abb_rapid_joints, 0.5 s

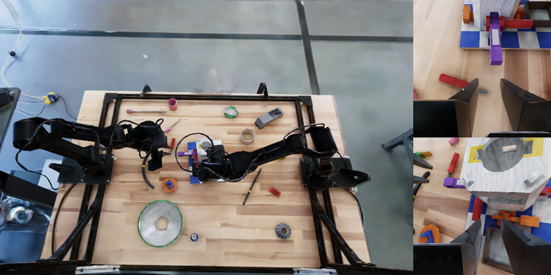R joints 10 114 76 -26 29 82, 9 4 75, 42 44 -79, 26 -89 -36, 21. L joints 18 73 24 -1 6 8, 71 166 61, 9 -64 -77, -99 -13 -1, 25. Camera -314 6 1024, 42 0 -91, 1 -100 1
T_ROB_R: MoveAbsJ [9.6,114.3,76.1,-25.7,28.6,81.6], vmax, fine, tool0;
T_ROB_R: g_MoveTo 21.1;
T_ROB_L: MoveAbsJ [17.9,72.6,23.9,-1.1,5.9,8.1], vmax, fine, tool0;
T_ROB_L: g_MoveTo 24.8;

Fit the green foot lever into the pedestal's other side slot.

T_ROB_R: MoveAbsJ [9.1,106.5,67.9,-22.7,26.8,73.2], vmax, fine, tool0;
T_ROB_R: g_MoveTo 20.8;
T_ROB_L: MoveAbsJ [22.3,71.1,27.4,-12.8,6.9,11.9], vmax, fine, tool0;
T_ROB_L: g_MoveTo 23.8;
